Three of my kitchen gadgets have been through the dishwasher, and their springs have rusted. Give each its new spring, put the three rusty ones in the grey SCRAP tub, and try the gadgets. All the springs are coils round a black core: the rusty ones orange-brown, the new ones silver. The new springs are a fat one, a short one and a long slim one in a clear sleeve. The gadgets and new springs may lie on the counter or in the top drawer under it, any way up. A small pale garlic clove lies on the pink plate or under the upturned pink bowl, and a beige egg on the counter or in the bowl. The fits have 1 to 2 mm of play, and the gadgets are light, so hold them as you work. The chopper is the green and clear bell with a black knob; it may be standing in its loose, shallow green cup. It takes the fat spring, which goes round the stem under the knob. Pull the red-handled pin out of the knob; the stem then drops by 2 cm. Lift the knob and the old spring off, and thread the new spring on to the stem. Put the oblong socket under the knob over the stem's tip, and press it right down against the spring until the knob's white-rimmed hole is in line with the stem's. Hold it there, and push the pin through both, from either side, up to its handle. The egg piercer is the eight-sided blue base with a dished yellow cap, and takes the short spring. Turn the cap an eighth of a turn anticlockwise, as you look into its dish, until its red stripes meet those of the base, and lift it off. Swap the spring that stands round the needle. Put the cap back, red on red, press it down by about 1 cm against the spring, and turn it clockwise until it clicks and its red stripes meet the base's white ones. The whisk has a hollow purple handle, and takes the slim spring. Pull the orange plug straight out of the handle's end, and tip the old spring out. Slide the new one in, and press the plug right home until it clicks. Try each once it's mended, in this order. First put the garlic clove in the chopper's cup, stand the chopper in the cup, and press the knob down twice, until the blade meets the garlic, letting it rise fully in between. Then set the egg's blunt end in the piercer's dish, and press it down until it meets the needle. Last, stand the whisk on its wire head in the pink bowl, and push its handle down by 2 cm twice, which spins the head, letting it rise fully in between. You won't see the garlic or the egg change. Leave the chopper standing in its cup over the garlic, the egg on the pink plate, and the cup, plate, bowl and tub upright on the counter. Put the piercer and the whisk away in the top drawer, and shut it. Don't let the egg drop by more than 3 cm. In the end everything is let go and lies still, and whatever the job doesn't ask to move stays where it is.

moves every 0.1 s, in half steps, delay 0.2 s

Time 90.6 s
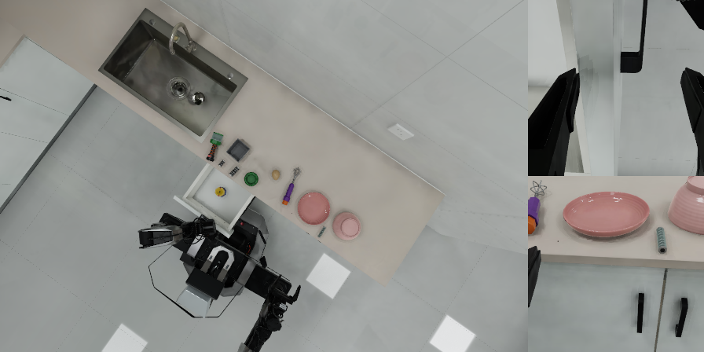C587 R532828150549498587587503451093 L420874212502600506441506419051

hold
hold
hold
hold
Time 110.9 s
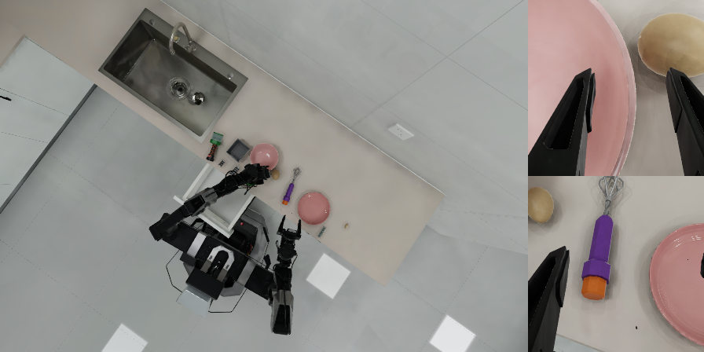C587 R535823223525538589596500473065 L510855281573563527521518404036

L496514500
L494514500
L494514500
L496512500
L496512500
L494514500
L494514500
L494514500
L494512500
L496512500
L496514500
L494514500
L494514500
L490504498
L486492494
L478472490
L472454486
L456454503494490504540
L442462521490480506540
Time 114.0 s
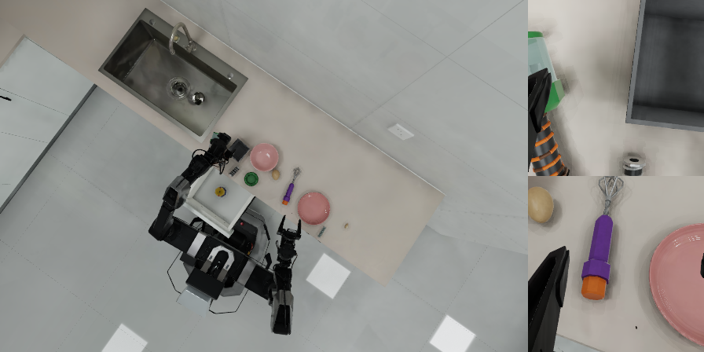C587 R535823223525538589596500473065 L455846314531582548585500447079

L438532519490478506500
L460526510492486504500
L480518502494492504500
L490516498494498504500
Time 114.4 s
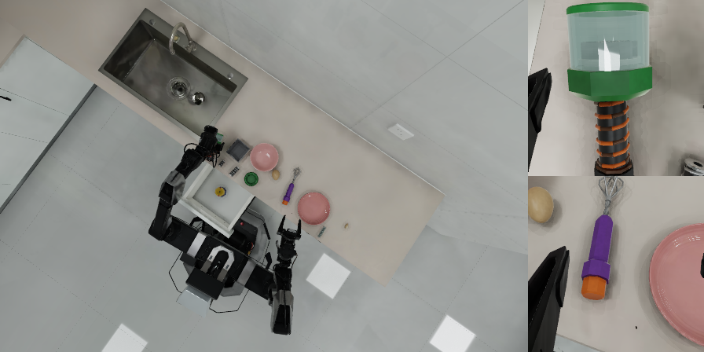C587 R535823223525538589596500473065 L441850320519585549593499464079

L494514496
L494510498
L492510498
L492512496
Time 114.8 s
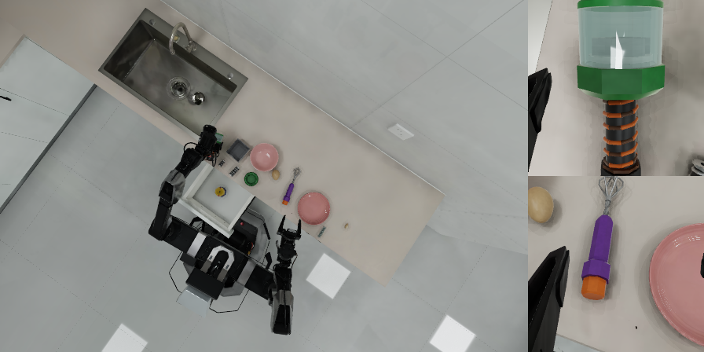C587 R535823223525538589596500473065 L440851320517586548594500466079

L494512496
L494512496
L494510498
L494512496
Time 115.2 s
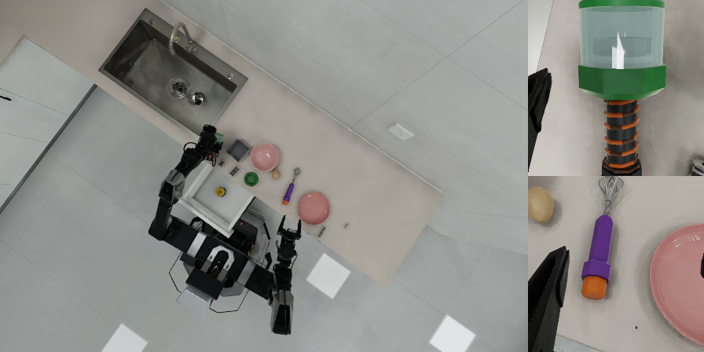C587 R535823223525538589596500473065 L439851321517586548594500466079

L494512496
L494510496
L494510498
L494520498500498500500
L494528498
L492548494502500500500
L492558496504500498500
L490564492
L490562492498500502500
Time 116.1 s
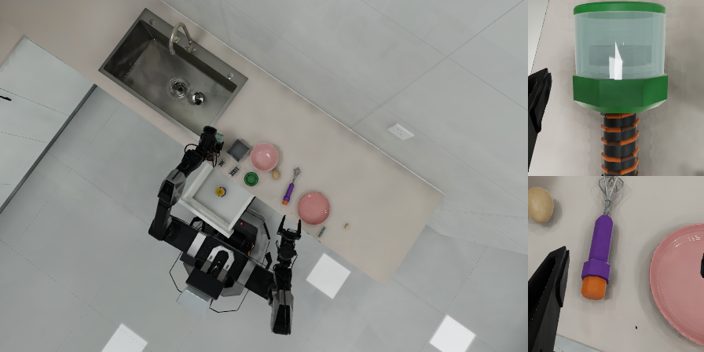C587 R535823223525538589596500473065 L440856321520584551594499466079

L492548496
L490540494
L492528496
L492520496
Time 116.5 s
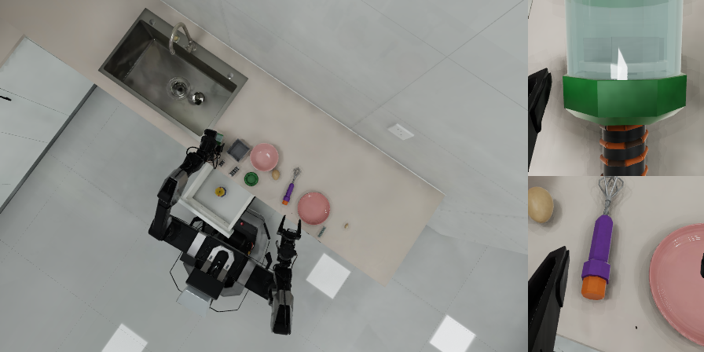C587 R535823223525538589596500473065 L440864321521582553594499466079

L492514496
L492510496
L494508496496500504460
L494510496496500504460
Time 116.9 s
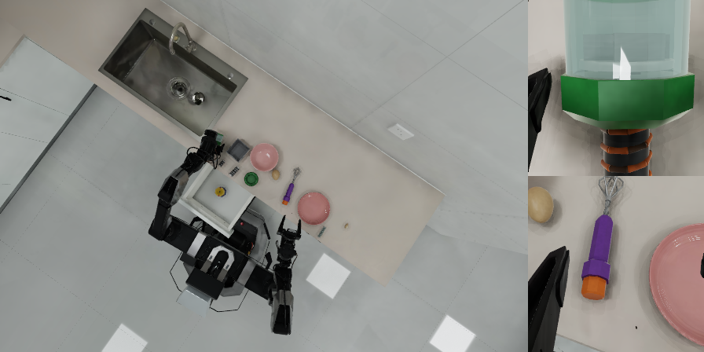C587 R535823223525538589596500473065 L440865321520583553594499466079

L494510496496500502460
L494510496498500502460
L494510496498498502460
L494510498496498502460
